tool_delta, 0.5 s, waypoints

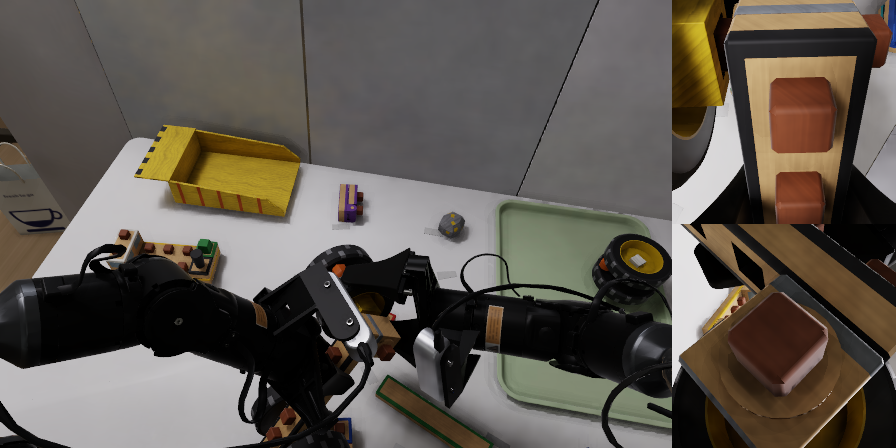R 30 492 277, -92 25 30, -22 -97 14, 90. L -1 512 210, 59 80 9, 40 -20 -89, 31. Camera 693, 0 78 62, 100 0 0

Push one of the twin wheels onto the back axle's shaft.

R512501496499503499459 L501494501501500498469
